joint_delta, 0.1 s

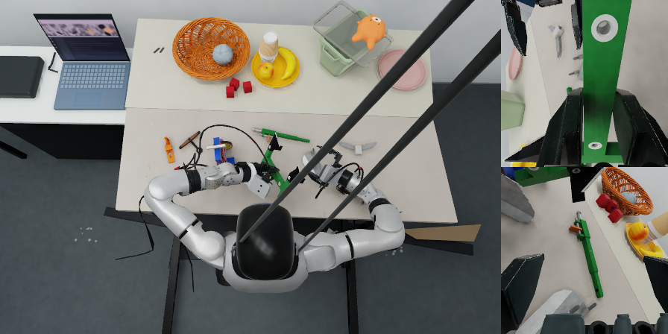R joints -43 -87 74 10 43 -54 13, 296 -164 113, 61 75 -27, 73 -39 57, 81. L joints -102 66 -102 -29 -27 -1 -10, 244 -40 128, 18 -84 -52, -59 33 -74, 20. Camera -37 39 1046, 31 0 -95, 1 -100 1

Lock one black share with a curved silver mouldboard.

R563513536445617541442501 L617407518426470646788480
